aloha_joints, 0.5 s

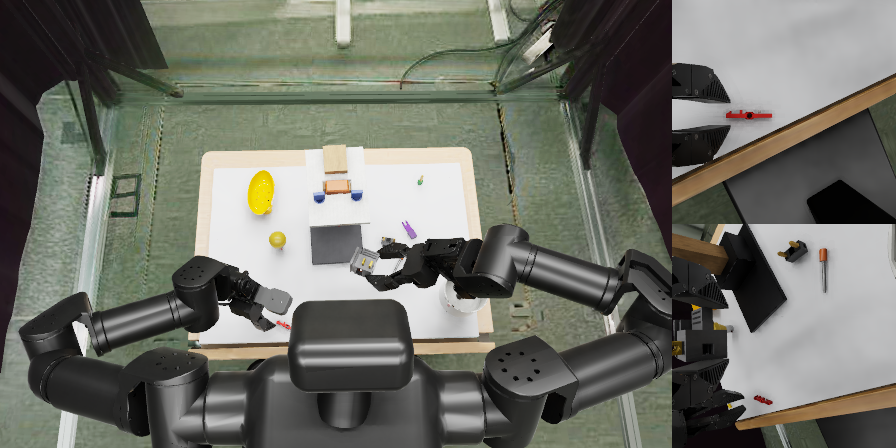R joints -57 -73 79 -135 108 -43 2, 305 -92 178, 20 62 -76, -89 43 12, 59. L joints -36 68 -78 -131 -11 36 -57, 214 163 52, -11 -24 -96, -91 41 0, 26. Camera 3 16 1334, 34 -1 -94, -2 -100 1
[-0.620, 1.180, -1.361, -2.286, -0.193, 0.622, -1.001, 0.24, -0.995, -1.280, 1.385, -2.359, 1.881, -0.755, 0.034, 0.54]

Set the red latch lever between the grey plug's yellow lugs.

[-0.600, 1.136, -1.385, -2.220, -0.213, 0.601, -0.967, 0.23, -0.995, -1.280, 1.385, -2.359, 1.881, -0.755, 0.034, 0.42]
